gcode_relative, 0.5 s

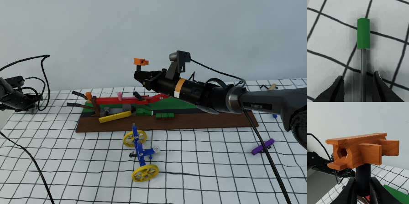R 456 85 211, 52 86 0, 73 -44 -51, 12. L 545 551 10, 50 15 -85, 32 -95 1, 25. Camera -9 26 550, 72 3 -70, 0 -100 -5

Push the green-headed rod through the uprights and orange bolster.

T1 G91 G1 X0.0 Y0.0 Z0.0 A0.0 B0.0 C0.0 S2.1
T2 G91 G1 X-2.1 Y3.5 Z-1.0 A0.0 B0.1 C0.4 S2.1
